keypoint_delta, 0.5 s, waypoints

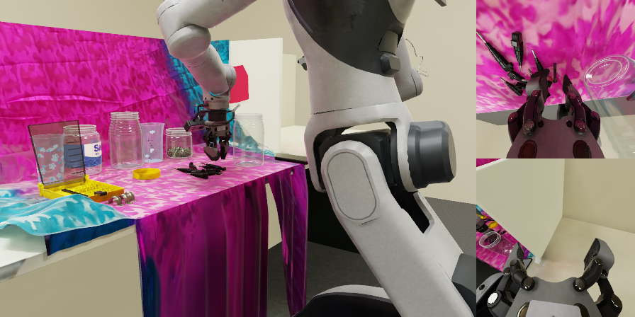R 237 -66 1646, -93 28 23, 25 3 97, 121. L -61 233 1261, 1 100 1, 75 -1 66, 24. Camera 274, 0 19 98, 100 0 0

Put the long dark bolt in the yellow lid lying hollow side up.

L500526499491500489509500507
